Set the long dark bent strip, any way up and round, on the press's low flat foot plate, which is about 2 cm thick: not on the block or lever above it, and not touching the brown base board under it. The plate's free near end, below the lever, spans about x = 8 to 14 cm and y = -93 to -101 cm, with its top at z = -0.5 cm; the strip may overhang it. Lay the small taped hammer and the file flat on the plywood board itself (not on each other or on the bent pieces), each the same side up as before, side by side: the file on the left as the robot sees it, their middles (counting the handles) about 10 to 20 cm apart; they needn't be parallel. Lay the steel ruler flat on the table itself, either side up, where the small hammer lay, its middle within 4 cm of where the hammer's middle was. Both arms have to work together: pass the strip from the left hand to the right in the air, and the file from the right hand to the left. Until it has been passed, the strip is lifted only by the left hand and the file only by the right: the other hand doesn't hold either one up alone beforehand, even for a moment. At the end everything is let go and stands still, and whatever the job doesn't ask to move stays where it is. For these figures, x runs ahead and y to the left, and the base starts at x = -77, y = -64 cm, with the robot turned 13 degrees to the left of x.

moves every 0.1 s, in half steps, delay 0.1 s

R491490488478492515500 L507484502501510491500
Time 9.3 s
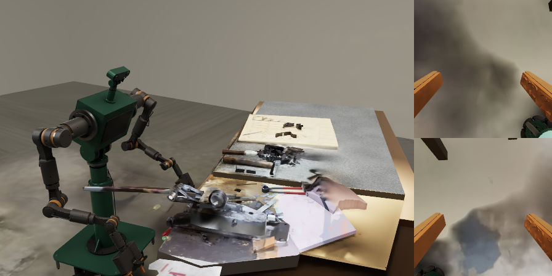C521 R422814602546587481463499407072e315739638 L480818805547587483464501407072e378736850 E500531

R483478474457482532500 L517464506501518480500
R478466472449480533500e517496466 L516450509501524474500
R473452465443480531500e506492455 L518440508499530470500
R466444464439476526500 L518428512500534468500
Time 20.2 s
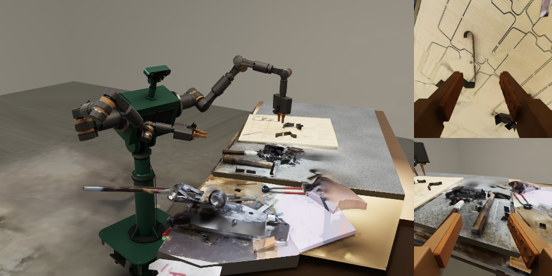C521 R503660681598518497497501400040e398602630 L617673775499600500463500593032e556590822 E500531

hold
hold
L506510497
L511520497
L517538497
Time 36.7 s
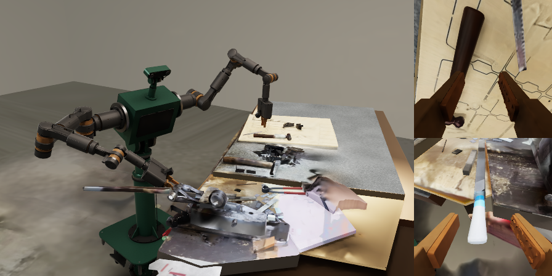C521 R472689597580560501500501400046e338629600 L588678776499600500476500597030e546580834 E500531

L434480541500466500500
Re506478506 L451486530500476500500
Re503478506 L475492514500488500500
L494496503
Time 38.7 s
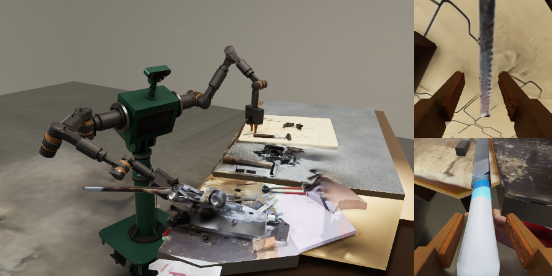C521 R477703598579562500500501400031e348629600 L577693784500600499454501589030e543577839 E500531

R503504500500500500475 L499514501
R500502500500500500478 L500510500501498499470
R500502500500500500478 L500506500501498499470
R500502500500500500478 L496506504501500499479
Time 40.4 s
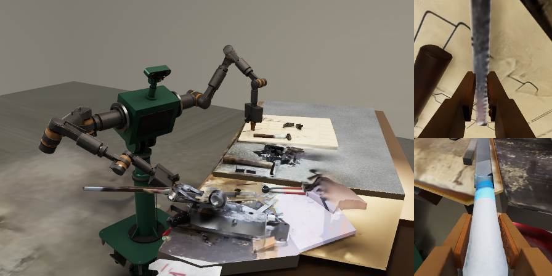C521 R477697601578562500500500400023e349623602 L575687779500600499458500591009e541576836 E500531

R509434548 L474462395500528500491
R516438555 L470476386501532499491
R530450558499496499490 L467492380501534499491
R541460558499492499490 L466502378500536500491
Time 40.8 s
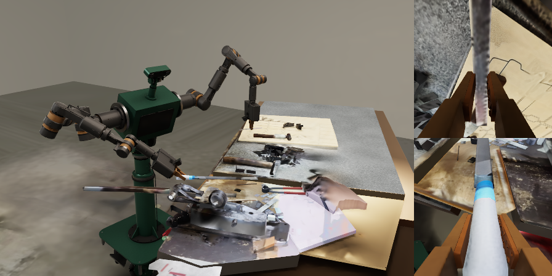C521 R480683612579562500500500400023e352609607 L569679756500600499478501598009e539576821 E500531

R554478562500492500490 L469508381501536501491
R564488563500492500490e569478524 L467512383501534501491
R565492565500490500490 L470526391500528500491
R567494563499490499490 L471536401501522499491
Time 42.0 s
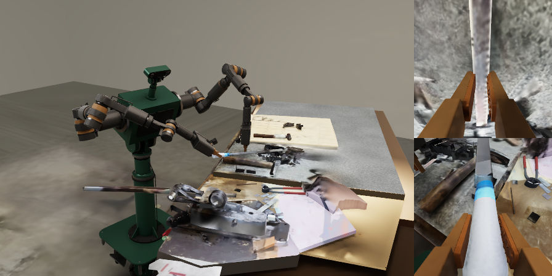C521 R521675652579559517520501402023e393606623 L556696709500600500517501599012e539595779 E500531

R557494553501492499490 L500506500500500500511
R545496545499494499490
R530498530 L500496500
R518498518500496500490 L500488500
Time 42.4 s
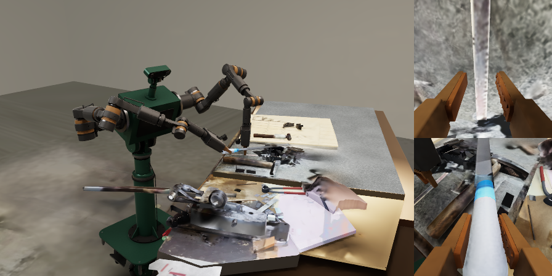C521 R533674663578559521526501403023e404609629 L556697709499600499517501599026e539595779 E500531

R509498508 L499466499
L499448496500496500500
R496500516 L491424486500488500520
R492500528 L486406477500480500520
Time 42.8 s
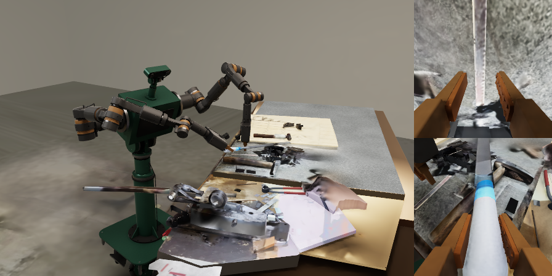C521 R534674665578559522527500404023e406609631 L556689709499600501514500599030e537593779 E500531

R485500552 L479394468499470499511
R479500572 L474388460499462499500
R476500581 L474398460499464499500
R476502584 L474410463500468497500
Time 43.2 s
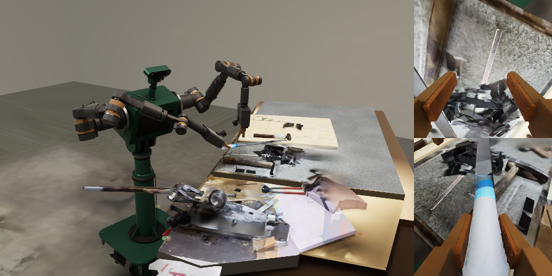C521 R531674677578559522527501404023e407604636 L550666702498600500489500599045e528589775 E500531

R482500567 L483434472500476497500
R485502550 L489456480499484499500
R492500528 L493480490500492500500
R496500510 L501496496
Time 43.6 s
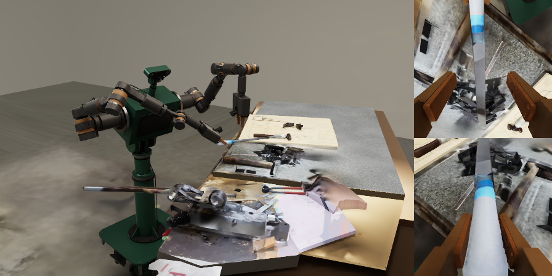C521 R527674690578559522528500404023e408597645 L547652697500600500473500596045e522591770 E500531

hold
hold
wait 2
L500512500
L500522500
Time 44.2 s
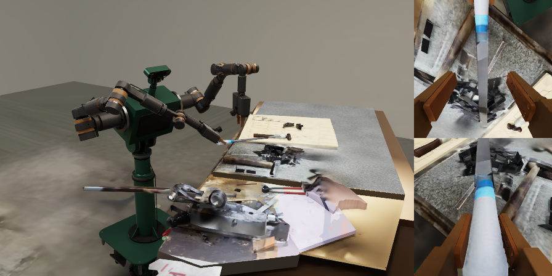C521 R527674691578559522527500404023e408596645 L547653696500600500473500596045e522592769 E500531

L500542500
L500558500
L501566501
L501572501
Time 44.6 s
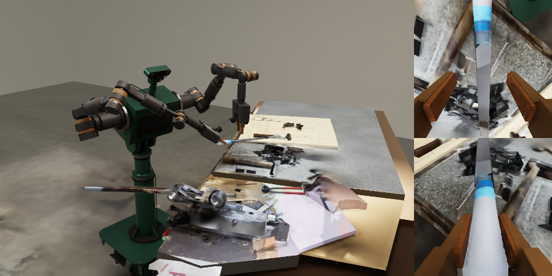C521 R527674691578559522527500404023e408596645 L547663696500600500473500596045e523592770 E500531

L500562500
L499550501
L499536501500500500460
L499522501500500500460
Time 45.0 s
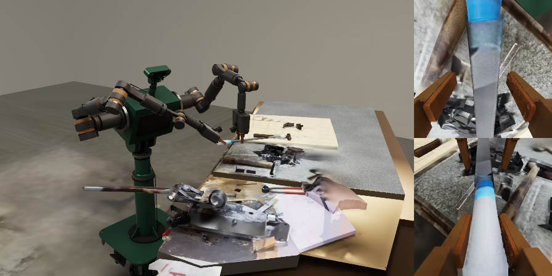C521 R527674691578559522527500404023e408596645 L547675696500600500473500596041e524593770 E500531

L500510500500500500464
L500504500500500500475
L500502500500500500479
L499500499500500500479
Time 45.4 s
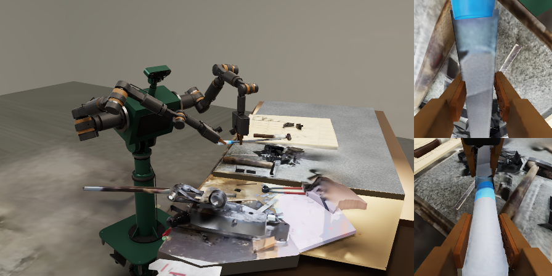C521 R527674690578559522527501404023e408596645 L547678696500600500473500596022e525593770 E500531

L500500500500500500479
hold
R500500500500500500523
R500500500500500500523
R500500500501502499518
R500502500500502500507
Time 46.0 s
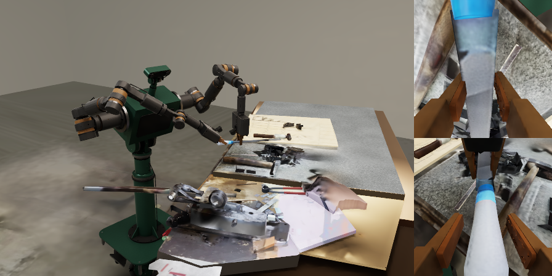C521 R527673691578558522527501404042e408596646 L547678696499600500473500596022e525593770 E500531

hold
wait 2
R499498499
R496496499
R480486494
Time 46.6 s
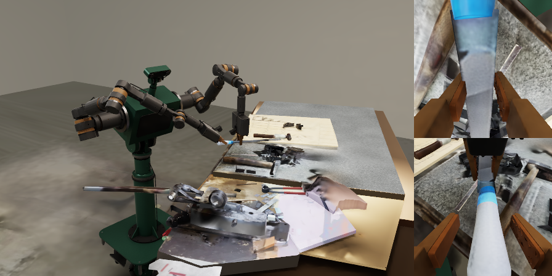C521 R527673691578558522527500404045e407595646 L547678696499600500473500596022e525593770 E500531

R467476490
R452464483 L507500513
R439454479 L516500527500502500490
R435454469 L528498554499508501490
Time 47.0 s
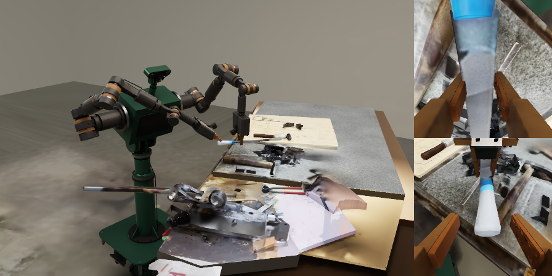C521 R519667689578559522527500404045e400590644 L548678698500600500473500596022e526592772 E500531

R433460462 L540496576499512501490
R446470463 L551494593500514500490
R459478468 L557496607500516500490
R476488479 L559496611499516501490
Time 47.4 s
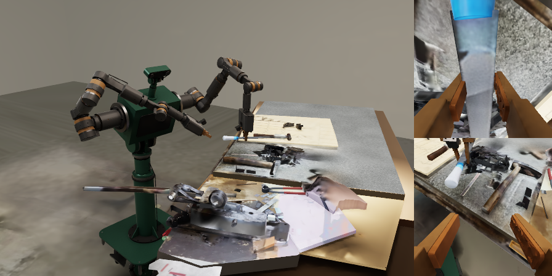C521 R506660682578559522526501403045e386584638 L558678715500600500484500599022e533585786 E500531

R489494489 L559498614499514501490
R496498496 L562496611499516501490
L559496611499516501490
L559498611499514501490
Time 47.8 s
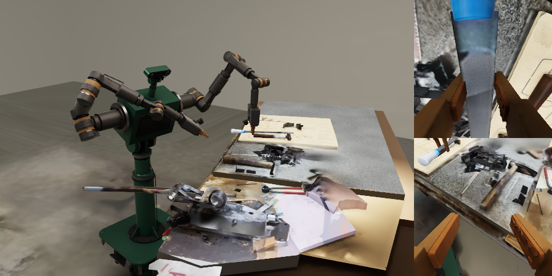C521 R503659679578559522526501403045e382584636 L571678740499600500497500600022e543581808 E500531

L559498611500516500490
L562500611500516500490
L560500610499516501490
L557504604497516500490
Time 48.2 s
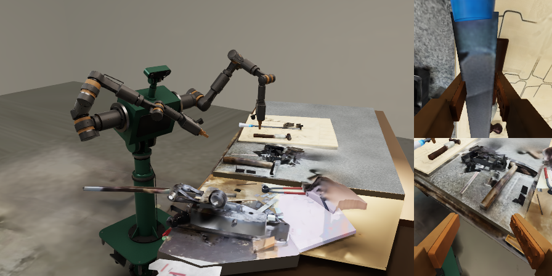C521 R503659679578559522526501403045e382584636 L584678765499600501510499599022e549583829 E500531

L554510601497514500490
L549522593499510501490
L546530585499508501490
L537538568
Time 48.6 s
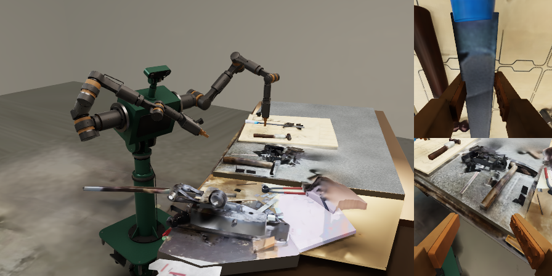C521 R503659679578559522526501403045e382584636 L596682787499600500521500598022e554589847 E500531

L529544554499502501490
L517540534
L510534518
L504526510
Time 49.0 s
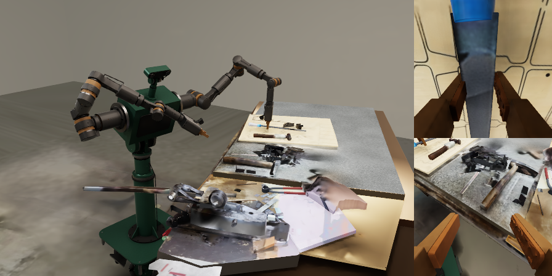C521 R503659680578559522526501404045e382584636 L602691797499600500522501598022e557596856 E500531

L499520501
L499512501500502500519
L499504501500502500519
L500498500500500500514
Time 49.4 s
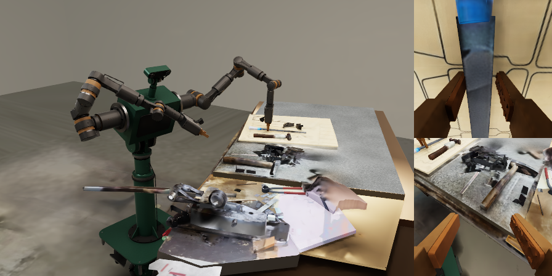C521 R503659680578559522526501404045e382584636 L602694798499600499523501597031e558597856 E500531

L500496500
L500478500
L500462500
L501436499
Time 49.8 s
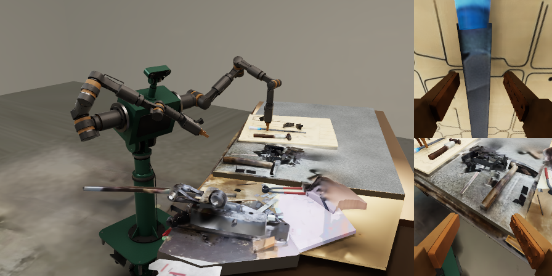C521 R503659680578559522526501404045e382584636 L602692798498600500523501597040e557596856 E500531

L500416500
L503418500
L503426500
L503450500
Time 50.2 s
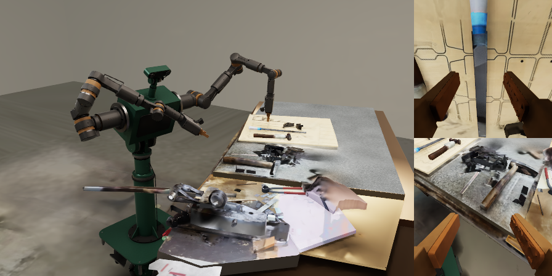C521 R503659680578559522526501404045e382584636 L602675798498600500523501597040e553591856 E500531

L503472500
L500488500
hold
hold
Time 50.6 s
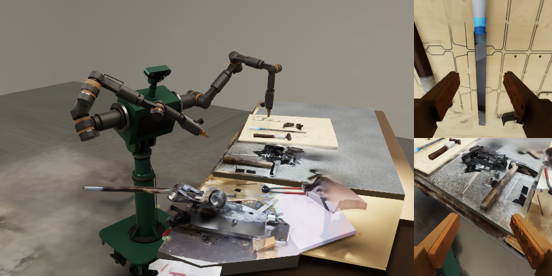C521 R503659680578559522526501404045e382584636 L602670798499600500523501597040e551589855 E500531

hold
hold
hold
hold
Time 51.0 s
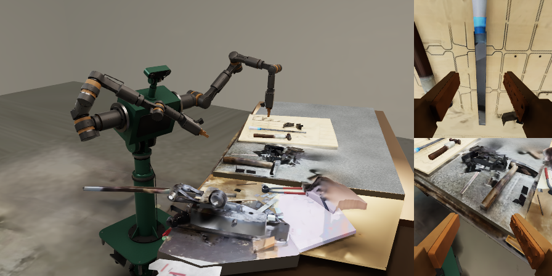C521 R503659680578559522526501404045e382584636 L602670798499600500523501597040e551589855 E500531

hold
hold
hold
hold
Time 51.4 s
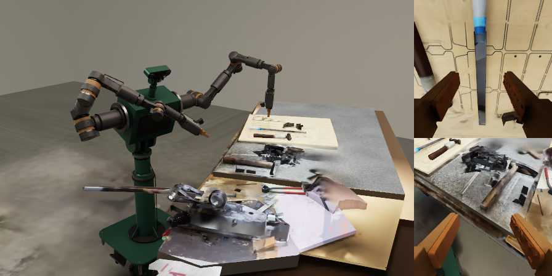C521 R503659680578559522526501404045e382584636 L602670798499600500523501597040e551589855 E500531

hold
hold
hold
